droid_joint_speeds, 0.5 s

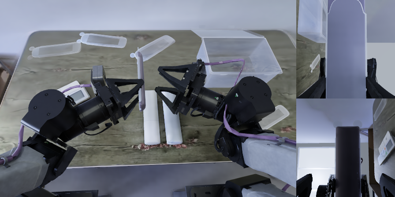R joints 9 72 11 62 -50 91, 265 -53 209, 50 87 0, 0 1 -100, 80. L joints -27 71 10 60 33 -90, 247 4 206, 51 -86 -1, 1 0 100, 42. Camera 34 0 557, 47 -5 -88, -4 -100 3

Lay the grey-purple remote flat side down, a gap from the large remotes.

[0.00, 0.01, 0.00, 0.00, -0.01, 0.01, 0.11, 0.00, 0.01, 0.00, 0.01, 0.00, -0.01, 0.68]
